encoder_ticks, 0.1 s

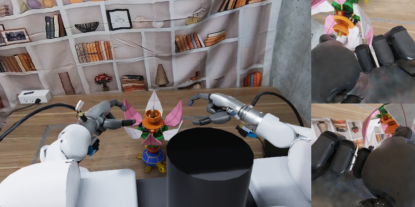R joints -79 -70 -1 -122 -1 14 -7, 463 -129 265, 17 78 -61, -95 -4 -31, 64, tips -40 -136 230, -36 -209 230, -7 -148 128, 12 -151 122, 32 -151 116. L joints 79 23 7 -158 51 42 -38, 436 99 291, 31 -69 -66, 90 43 -2, 59, tips -49 135 234, -49 204 233, -12 147 136, 10 150 133, 29 151 125. Camera -204 71 813, 80 -8 -59, -10 -99 0
1145,1256,2042,665,2042,2210,1973,64,-40,-136,230,-36,-209,230,-7,-148,128,12,-151,122,32,-151,116,2949,2306,2131,251,2625,2529,1611,59,-49,135,234,-49,204,233,-12,147,136,10,150,133,29,151,125

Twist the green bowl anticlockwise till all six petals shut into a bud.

1095,1276,2077,672,2053,2222,1980,66,-40,-137,230,-36,-208,230,-7,-148,128,12,-151,122,32,-151,116,3036,2287,2043,265,2539,2433,1668,62,-49,136,234,-48,204,233,-12,147,136,10,149,133,29,151,125
